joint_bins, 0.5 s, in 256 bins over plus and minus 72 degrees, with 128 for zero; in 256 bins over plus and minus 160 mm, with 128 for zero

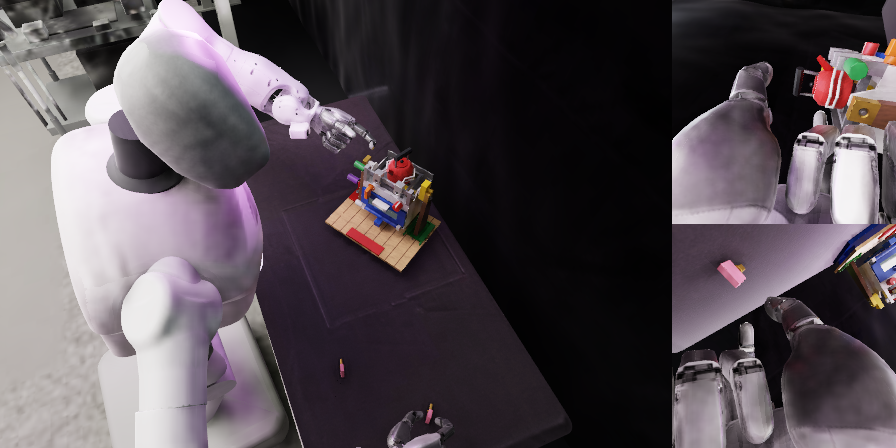R joints 137 -109 -76 92 -72 -25 14, 361 -462 70, 52 49 -70, -72 69 -6, 24, tips -49 -78 195, -47 -110 195, -27 -77 96, -7 -80 91, 11 -88 81. L joints 108 -60 -42 95 12 9 15, 486 152 256, 6 -99 11, 65 -4 -75, 67, tips -57 57 196, -57 136 197, -27 77 97, -6 80 92, 12 87 83. Camera 120 -559 1063, 22 52 -83, 92 -40 -1

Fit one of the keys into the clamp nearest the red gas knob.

141 133 109 121 136 124 134 62 128 128 128 128 128 128 128 128 128 128 128 128 128 128 128 128 128 128 128 128 128 128 185 128 128 128 128 128 128 128 128 128 128 128 128 128 128 128
